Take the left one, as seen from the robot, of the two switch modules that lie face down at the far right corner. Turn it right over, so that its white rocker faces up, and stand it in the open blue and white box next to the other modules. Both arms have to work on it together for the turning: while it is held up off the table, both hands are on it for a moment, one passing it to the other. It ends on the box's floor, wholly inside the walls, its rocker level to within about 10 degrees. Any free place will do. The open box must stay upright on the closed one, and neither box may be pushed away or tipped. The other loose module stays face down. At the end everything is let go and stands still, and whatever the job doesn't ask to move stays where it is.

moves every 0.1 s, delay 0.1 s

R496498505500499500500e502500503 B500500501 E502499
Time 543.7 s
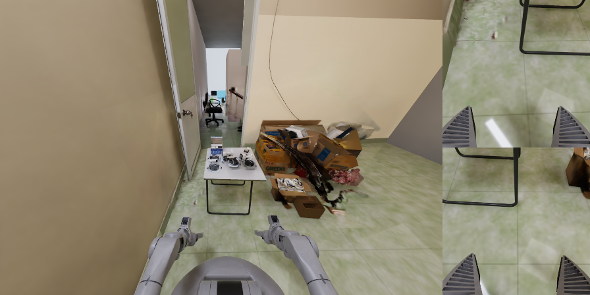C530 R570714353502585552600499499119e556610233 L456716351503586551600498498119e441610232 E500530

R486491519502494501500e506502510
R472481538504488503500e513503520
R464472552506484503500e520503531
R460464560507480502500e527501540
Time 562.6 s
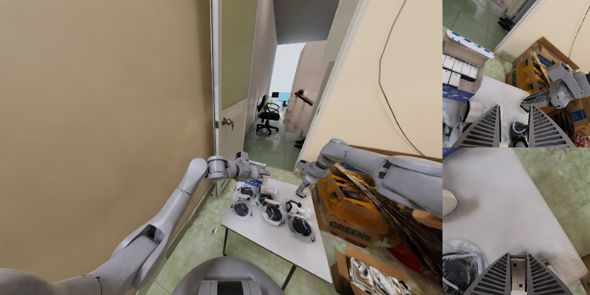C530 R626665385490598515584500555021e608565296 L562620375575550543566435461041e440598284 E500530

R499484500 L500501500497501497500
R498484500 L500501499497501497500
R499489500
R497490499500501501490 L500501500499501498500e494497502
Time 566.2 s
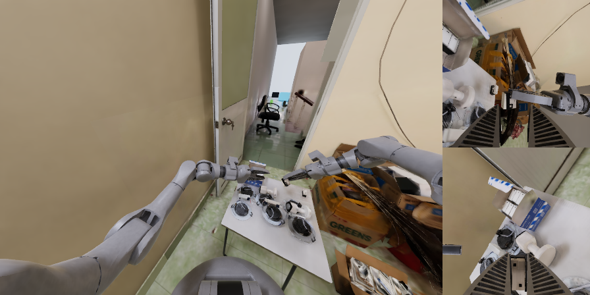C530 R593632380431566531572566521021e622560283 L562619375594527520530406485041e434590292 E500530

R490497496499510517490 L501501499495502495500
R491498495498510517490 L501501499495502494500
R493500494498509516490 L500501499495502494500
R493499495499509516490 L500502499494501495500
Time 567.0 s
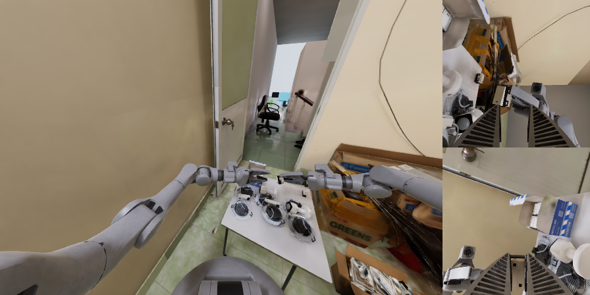C530 R585628379419532549540591506021e623570273 L564619373598514513515401498041e436584299 E500530

R494500497499506511490 L497500505
R495502495499505510490 L498502502
R495499497499505510490 L499502501
R495499497499505510490 L499502501e500495504
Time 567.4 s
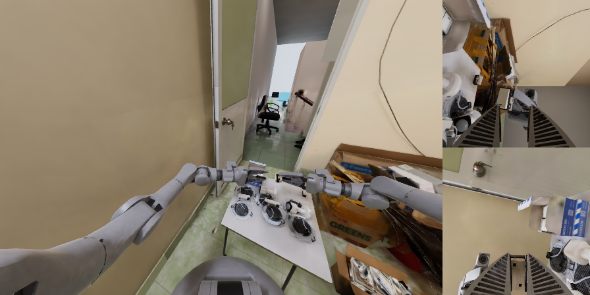C530 R583626379419519555525597504021e623574269 L563619374598512513513401499041e435582300 E500530

R496501497499504507490 L499503501e500494504
R496501497499503506490 L497499504
R497499498500504507490
R497498499500504507490
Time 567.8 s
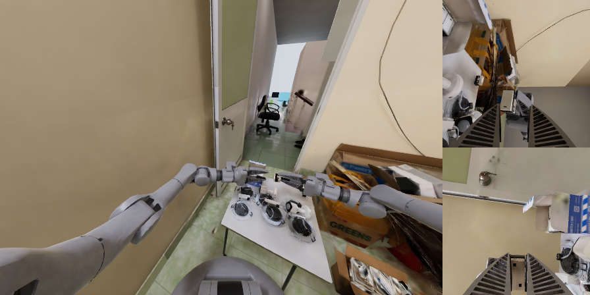C530 R581625378421510560515599502021e623577265 L562619374598513513513401499041e435581301 E500530

R496501498499503507490
R497499499500503506490
R498498499500503505490
R498499498500503505490
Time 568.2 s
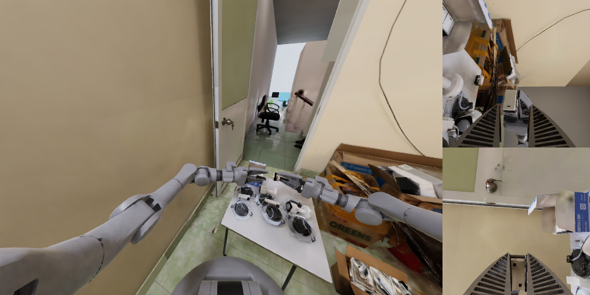C530 R580624378423503564505600502021e622579262 L562620374598513513513401499041e435581301 E500530

R498500499500503505490 Le501495504
R498500499499502505490 Le501495504
R498499499499502505490 L498500503
R498498499500503505490
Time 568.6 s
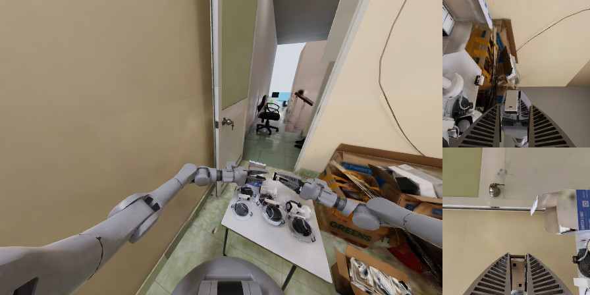C530 R579623378425499566499600501021e622580259 L562620374598513513513401499041e434580302 E500530

R497499499500502504490
R498500498500502503490
R499498500500502504490
R499500499499502504490e496508494
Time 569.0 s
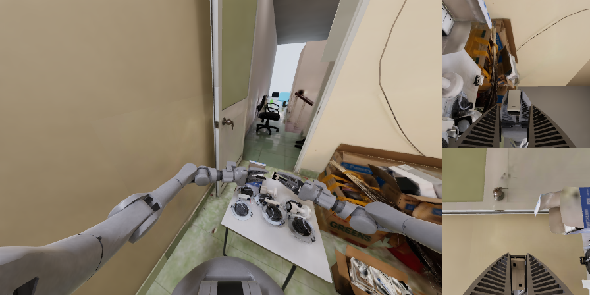C530 R578622378427494569493600502021e622581257 L563620374598513513513401498041e434580302 E500530

R499498500500503505490e496508493
R496505495498502505490
R497502497499501503490
hold
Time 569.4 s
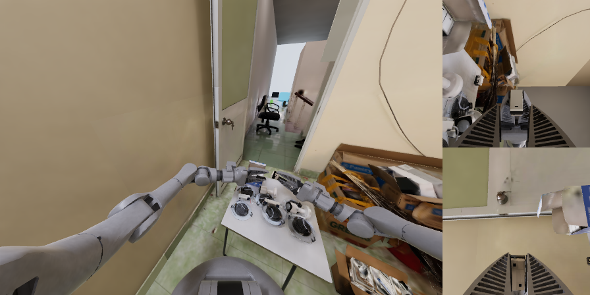C530 R578622378430490571488599501021e621583255 L563620374598513513513401499041e434579302 E500530

hold
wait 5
L503500500499501500500
L506501501
L509500499
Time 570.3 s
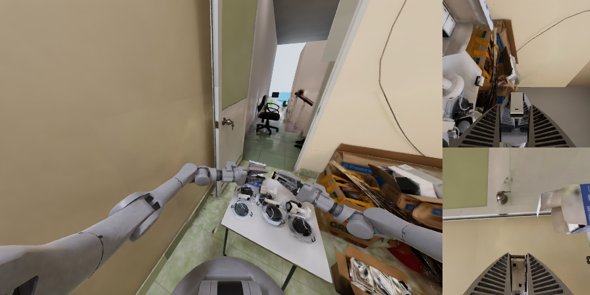C530 R578622377430490571487599501021e621584255 L563620375598513513513401499041e435579302 E500530

L509501498
L508501498
L507501499
L507502499
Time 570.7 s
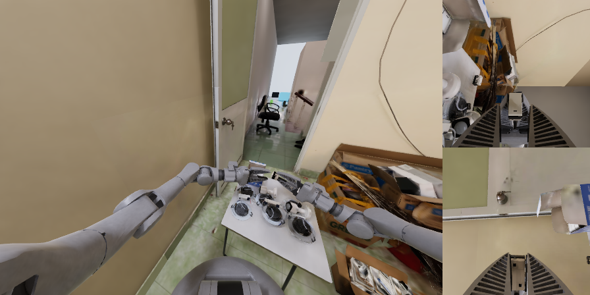C530 R578622377430490571487599501021e621584255 L565620375598512513513401500041e437578304 E500530

L507501500
L506501500
L505501499
L505501499
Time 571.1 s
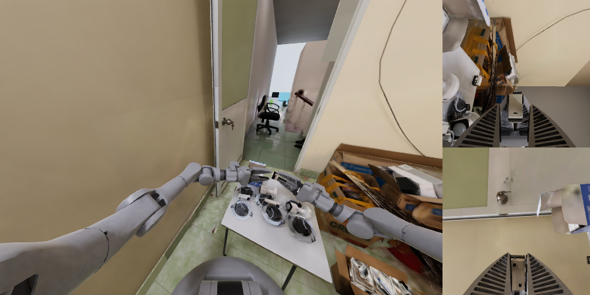C530 R578622377430490571487599501021e621584255 L567620375598512513513401500041e439577304 E500530

L505501499
L504501499
L504501499
L504502499
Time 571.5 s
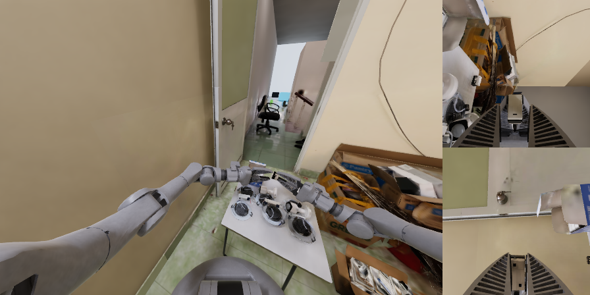C530 R578622377430490571487599501021e621584255 L568620375598513513513401500041e440577305 E500530

L504501499
L504501499
L504501499
L504501499
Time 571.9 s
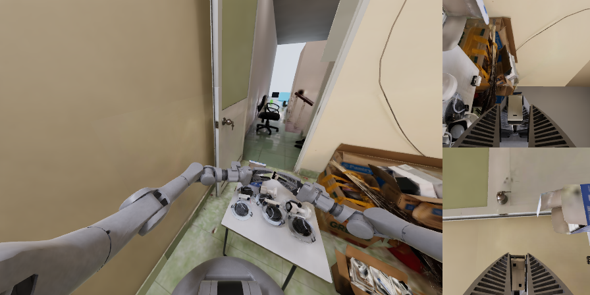C530 R578622377430490571487599501021e621584255 L569620375598513513513401500041e440577305 E500530

L504501499
L504502499
L504502499
L504501499
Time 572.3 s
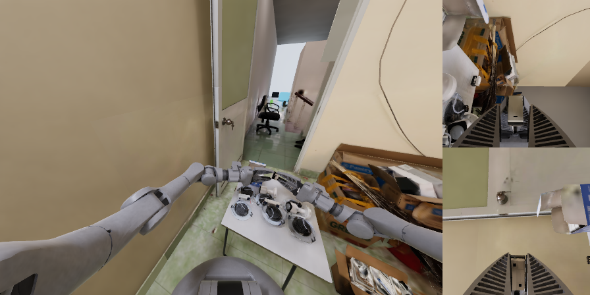C530 R578622377430490571487599501021e621584255 L570620375598513513513401500041e441577305 E500530

L503500499500500500468
L502501499500500500468
L501501498500500500485
L501501498500500500490
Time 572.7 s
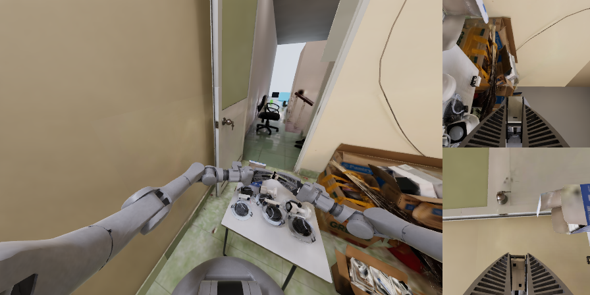C530 R578622377430490571487599501021e621584255 L571620375598512513513401500021e442577306 E500530

L501501498500501500490
L501501498500501500490
hold
L501501498
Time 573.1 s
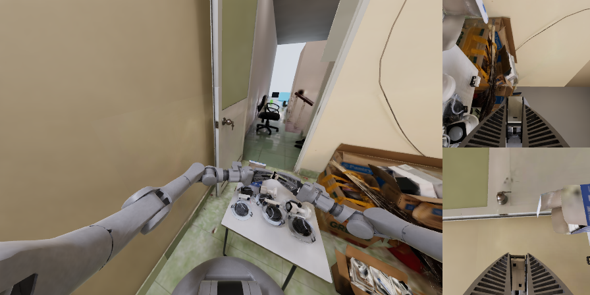C530 R578622377430490571487599501021e621584255 L571620376598512513512401500021e442576306 E500530

hold
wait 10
R500500500500500500525
R500500500500500500525
R500501500500500500517
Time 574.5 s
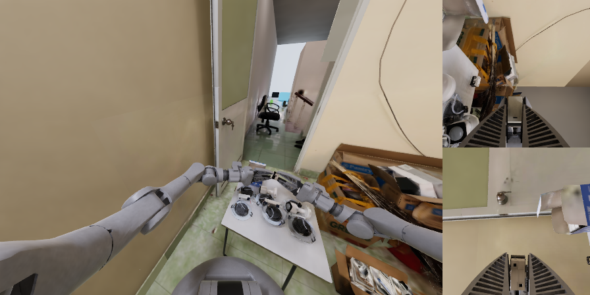C530 R578622377430490571487599501034e621584255 L571620375598512513512401500021e442576306 E500530

hold
hold
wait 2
R502500498 L499500500
R503500496 L497500500
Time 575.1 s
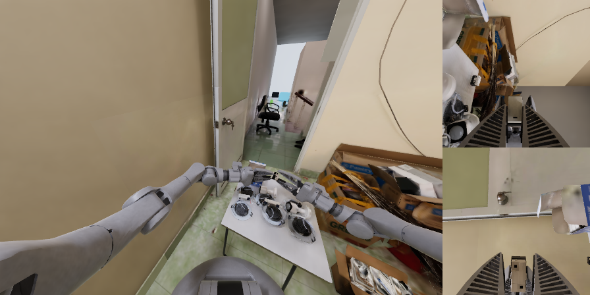C530 R578622378431490571487599502043e621584255 L571621375598512512512401499021e442577306 E500530

R506501493 L495500502501499502490
R507501491 L493501503502499504490
R508502490 L493502507504499507490
R509502490 L493503512506498509490
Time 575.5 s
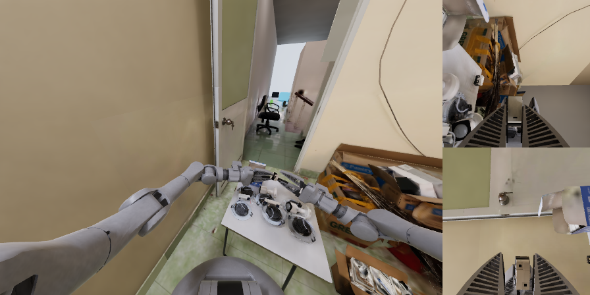C530 R580621375431489571487599502043e622583254 L570621375598517512517402497021e440577305 E500530

R509501490 L494503516508497512490
R508502490 L495504516509497513490
R505503493 L497501512506498508490
R505502493e498504496 L497502512506498509490
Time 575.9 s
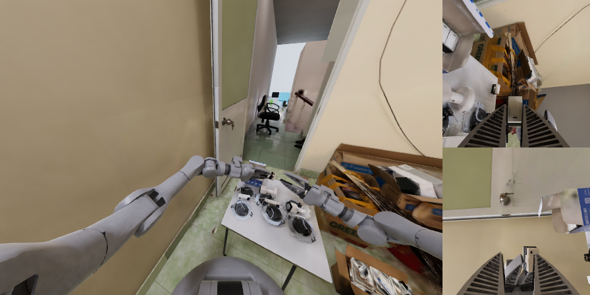C530 R584621372431489571487599502043e623582252 L569623379594531517533406487021e437577304 E500530

R507502491e499504495 L496505516508498513490
R504508490 L497500513507499509490
R504505492 L498501513507498509490
R507501492 L498505515508498512490
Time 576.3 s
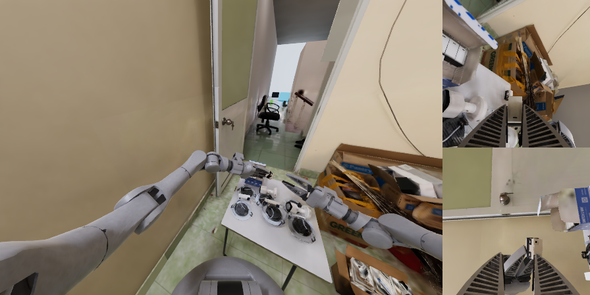C530 R586621370431489571487599502043e623582250 L567626383588543522547414480021e437576305 E500530

R506501494 L499501511506499509490
R506502494 L499499512507498509490
R507502492 L499503514509498512490
R505502493 L501500510506499508490
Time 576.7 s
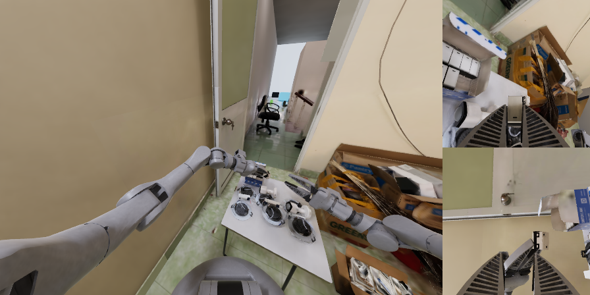C530 R588620368431489571487599502043e624582250 L566629388580554528560425473021e439574307 E500530

R503503494e497505496 L500499512506498509490
R503502495e496506497 L498503515508498513490
R501508493 L501498510506499508490
R500505496 L501498511507499508490
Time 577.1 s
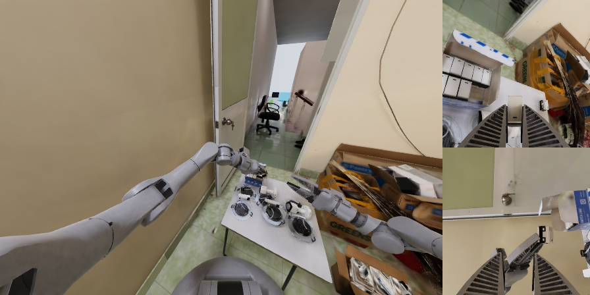C530 R590620366431489571487599502043e623583249 L566630392570562534571438467021e443572309 E500530

R500502499 L498503514509498513490
L501498511506498509490
L502497511506499508490
L498503515508498512490
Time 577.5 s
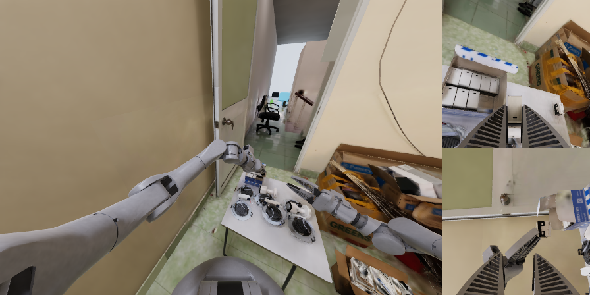C530 R590621365431490571487599502043e623583248 L565632396560568542580452463021e447569310 E500530

L500500511506498509490
Re495506499 L502500509505499507490
Re495507499 L499505511506499508490
R499506496 L500503509505499506490
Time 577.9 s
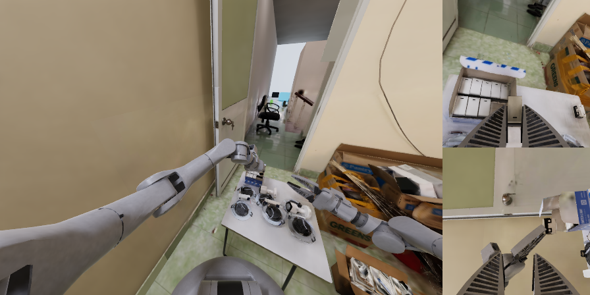C530 R590620366430489571487599502043e622584249 L565634400550572549586468460020e452566312 E500530

L501503507503499504490
R502497502 L500505507503499504490
R501498501 L500506507503499503490
L501504505502499502490
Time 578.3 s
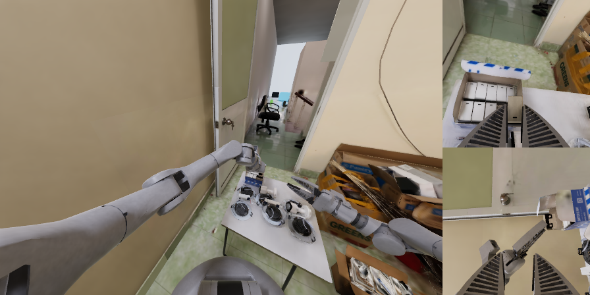C530 R590621365431490571487599502043e622584248 L565637402544573553588476459020e456565313 E500530

L501504504
L501504504501499501490
Re496505500 L501505504
Re495506500 L502503503
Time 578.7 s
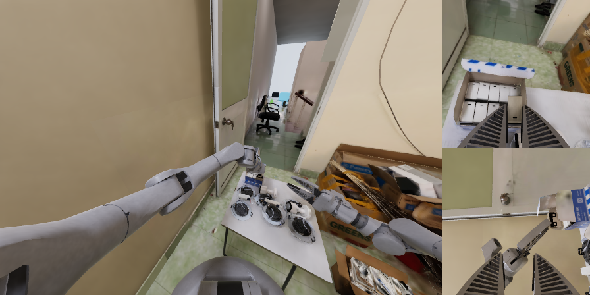C530 R590621365430490571487599502043e622585248 L565640403542573554589479460020e459564313 E500530

R499503498 L501503503501499501490
L500503503
R501498501 L501501503
L500501503
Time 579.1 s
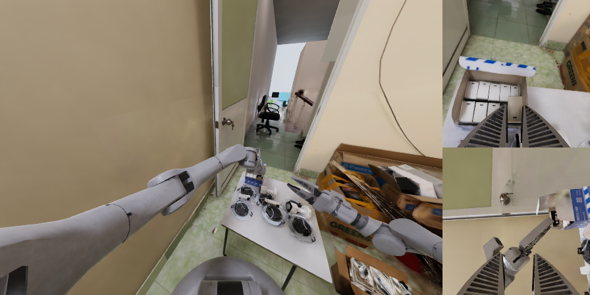C530 R590621365430490571487599501043e621586248 L565642403541573554589480460020e460564312 E500530

L501501502
L500502503501500500490
L501502502
L501501502
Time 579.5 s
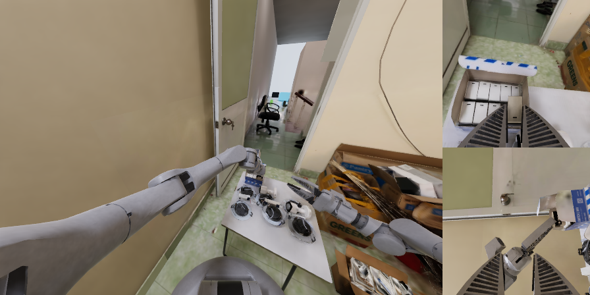C530 R590621365431490571487599502043e621586248 L565643404540573555589481459020e461564312 E500530

L501501502501499500490
Re496505502 L500501503
Re495505502 L500502502
R500504499 L500503502500499501490
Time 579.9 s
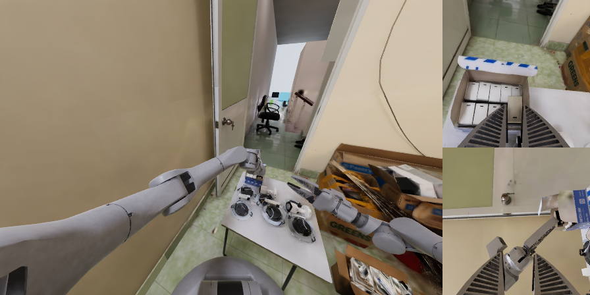C530 R590620365430490571487599502043e620586248 L565643404540573556590482460020e461564312 E500530

L501502501
R501497502 L501500502
R500498501 L499500503
L500501503
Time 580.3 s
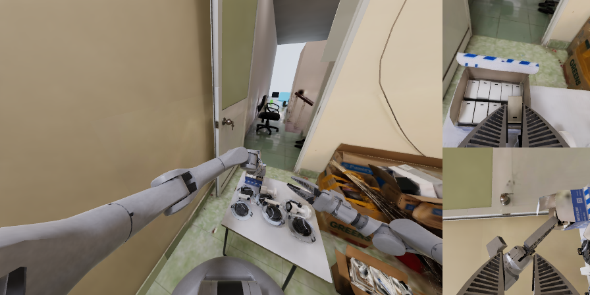C530 R590621365431490571487599502043e620587248 L565645404539574555590483460020e463563312 E500530

L501501502501500500490
L501500502
L501499502
L500498502
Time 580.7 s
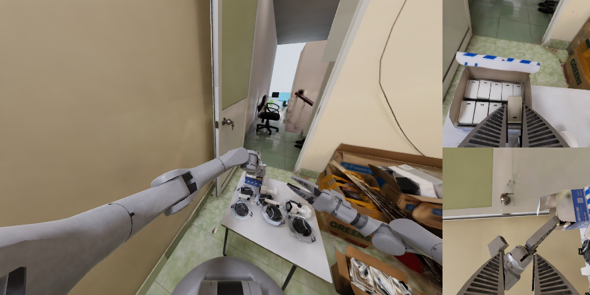C530 R590621365430490571487599502043e619587248 L565645405539574556590483460020e463563312 E500530

L500498502
L500498502
L500499502
hold
hold
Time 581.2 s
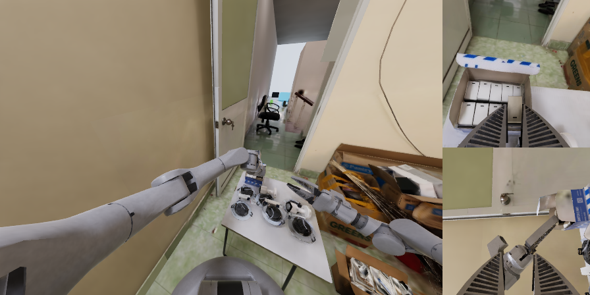C530 R590621365430490571487599502043e619587248 L565645405539573556590483460020e463563312 E500530

hold
L501504501
L501507501
L502506501
L501506500
L501506500
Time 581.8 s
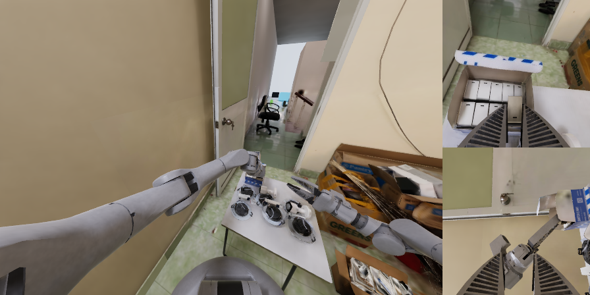C530 R590621365430490571487599502044e619587248 L565647406539573556590483460020e464563312 E500530

L501507499
L501508498
L500509498
L499510497
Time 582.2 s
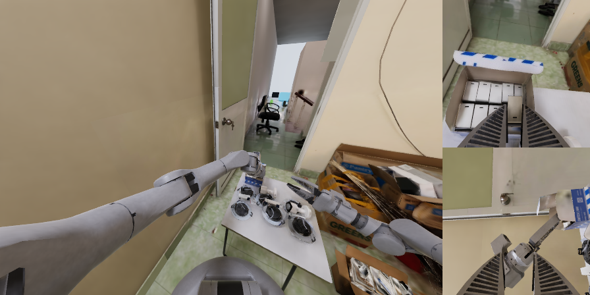C530 R590621365430490571487599502044e619587248 L566648407539572557590483460020e465563312 E500530

L498510496
L498511496
L497512496
L497511497
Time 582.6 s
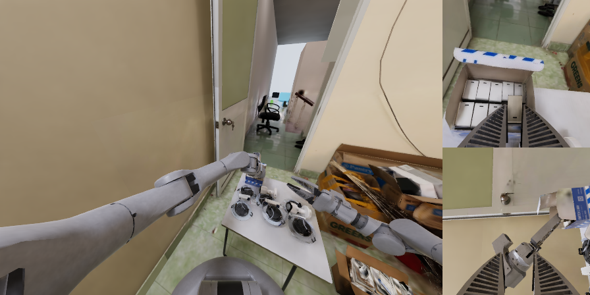C530 R590621365430490571487599502044e619587248 L567649407540572557590483460020e466563312 E500530

L497510497
L497510497
L497509497
L497510497
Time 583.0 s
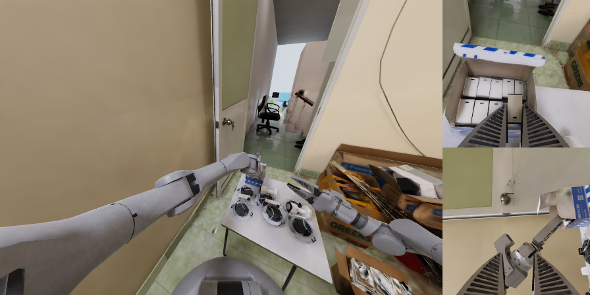C530 R590621365430490571487599502044e619587248 L567650407540572557590482460020e466563312 E500530

L497510497
L497510497
L497510497
L497510497
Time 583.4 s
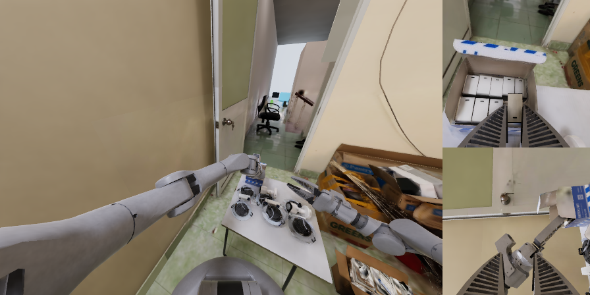C530 R590621365430490571487599502044e619587248 L567651407540572557590482460020e466563311 E500530

L497510497
L498510497
L498509497
L498507497
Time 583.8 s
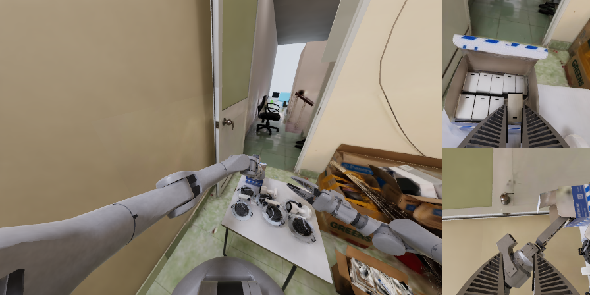C530 R590621365430490571487599502044e619587248 L566652407539572557590483460020e467564311 E500530

L498506497
L498506497
L498506497
L498506497
L498506497
L498506497
L498506497
L498506497
L498506497
L498506497
L498506497
L498505498
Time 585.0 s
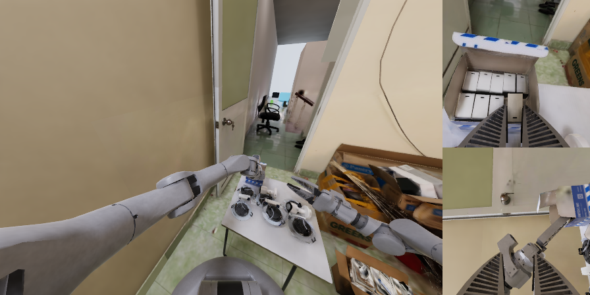C530 R590621365430490571487599502044e619587248 L566653406539572557590483460020e467564311 E500530

L498503499
L499503499
L499502499
L499502499
L499502500
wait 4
L500498500
L500494500
L499489500501500501490
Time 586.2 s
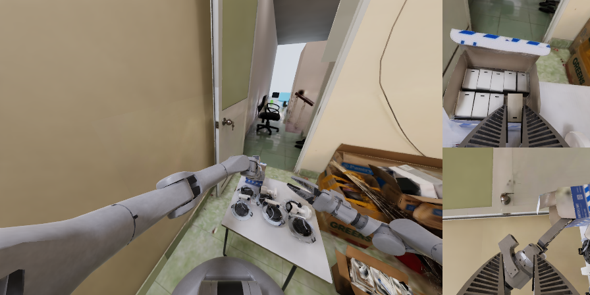C530 R590621365430490571487599502044e619587248 L566654406539573556590483460020e467564311 E500530

L500484501
L502484501501500500490
L500484501501500502490
L498482502502500503490
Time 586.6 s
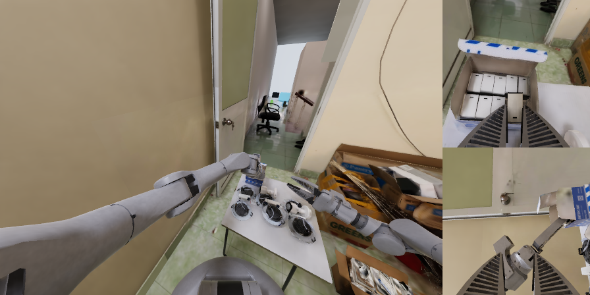C530 R590621365430490571487599502044e619587248 L564650405537574557590486460020e465564312 E500530

L499483503502500502490
L498490503501500502490
L496494503501500502490
L496495503502500502490
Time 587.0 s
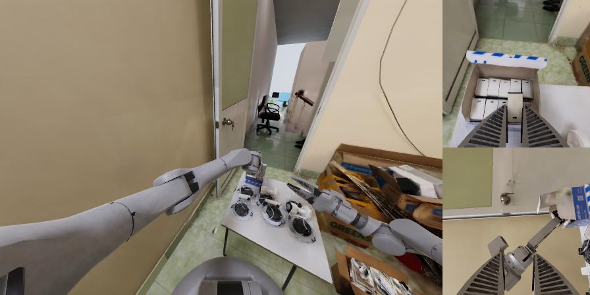C530 R590621365430490571487599502044e619587248 L562646406533574558591492459020e465562312 E500530

L497495503
L496497502501500502490
L496498503
L498497503501500501490
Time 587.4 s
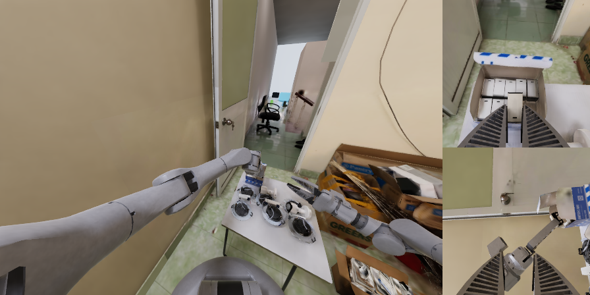C530 R590621365430490571487599502044e619587248 L560646406531574559591495459020e464562312 E500530

L499496502
L498497502501500501490
L498498503
L499499503501500501490
